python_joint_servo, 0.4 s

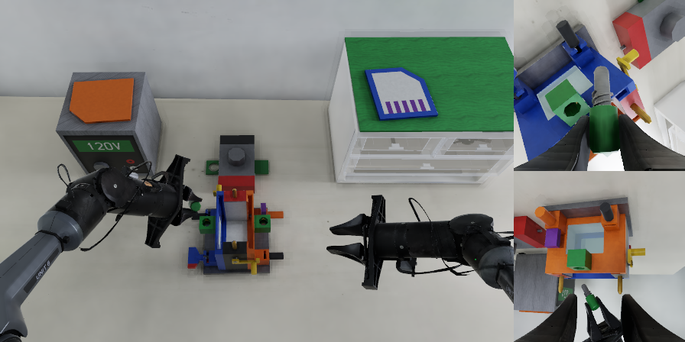R joints -5 89 -40 70 62 51, 274 -138 162, 19 81 -56, -97 22 -1, 30. L joints -15 91 -59 -35 41 -54, 341 130 164, 32 -46 -83, 81 -32 49, 19. Camera 4 4 865, 51 0 -86, 1 -100 0
right.servo_j([-0.090, 1.561, -0.703, 1.214, 1.085, 0.895])
right.gripper.move(0.030)
left.servo_j([-0.260, 1.596, -1.029, -0.607, 0.724, -0.950])
left.gripper.move(0.019)

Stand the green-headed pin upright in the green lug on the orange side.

right.gripper.move(0.029)
left.servo_j([-0.344, 1.690, -1.214, -0.719, 0.907, -1.289])
left.gripper.move(0.000)
